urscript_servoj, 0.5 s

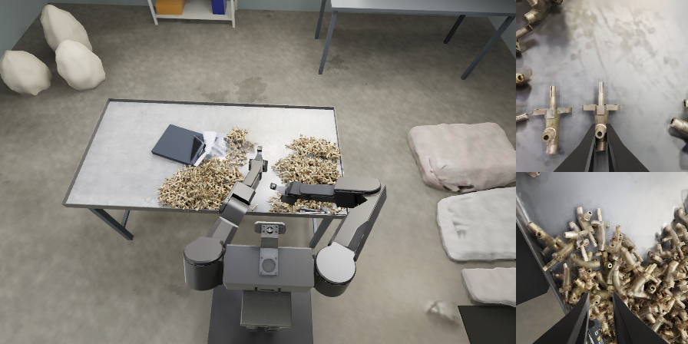R joints -78 32 112 -100 -64 -7 52, 431 -93 103, 26 15 -96, 93 -30 20, 21. L joints 51 9 -25 24 18 15 -40, 665 55 19, 56 -3 -83, -5 -100 0, 10. Camera -194 29 1373, 52 2 -86, 5 -100 1
servoj([-1.3543, 0.5659, 1.9594, -1.7402, -1.1088, -0.1182, 0.9048]) # right
rq_move(200) # right
servoj([0.8932, 0.1645, -0.4369, 0.4153, 0.3199, 0.2605, -0.7019]) # left
rq_move(228) # left

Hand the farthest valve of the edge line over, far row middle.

rq_move(198) # right
servoj([0.8932, 0.1645, -0.4397, 0.4153, 0.3270, 0.2605, -0.7002]) # left
rq_move(186) # left
